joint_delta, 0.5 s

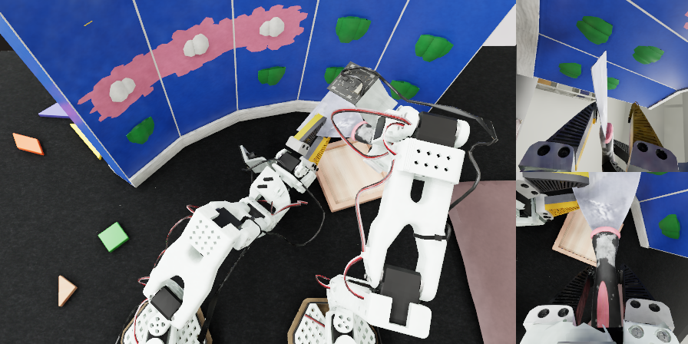R joints 14 -13 -8 88 -24, 217 -179 175, 39 -9 -91, 68 -64 36, 21. L joints 36 47 16 -79 25, 259 -107 129, 72 -64 27, 6 44 89, 28. Camera -12 3 573, 42 -3 -91, -1 -100 2

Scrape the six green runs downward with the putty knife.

R510460500476616479 L439323802498394500
